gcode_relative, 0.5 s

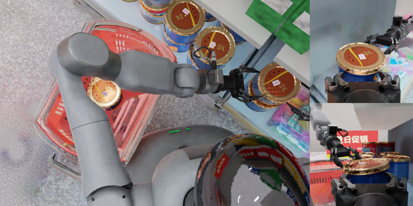R 263 -369 215, 67 75 -1, 75 -67 0, 83. L 305 -263 210, -3 -90 -42, -100 4 0, 81. Camera 101 113 1327, 16 -2 -99, -11 -99 0

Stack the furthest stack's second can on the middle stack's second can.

T1 G91 G1 X-1.2 Y-1.2 Z-18.1 A-0.1 B0.1 C-0.2 S78.6
T2 G91 G1 X0.7 Y1.8 Z-18.6 A0.0 B0.0 C0.3 S78.1
